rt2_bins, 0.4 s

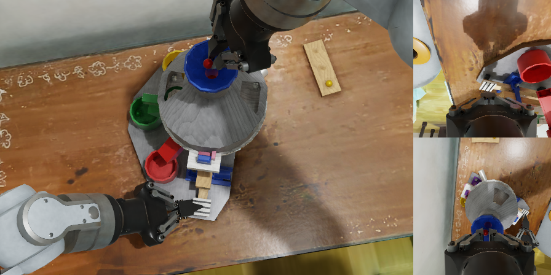R 534 -4 305, 4 30 -95, -94 -32 -14, 10. L 381 24 57, 15 -68 -72, 97 23 0, 0. Camera 308 -7 864, 23 2 -97, 0 -100 -2

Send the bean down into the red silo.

0 128 128 128 129 127 130 195 128 128 128 128 128 128 255
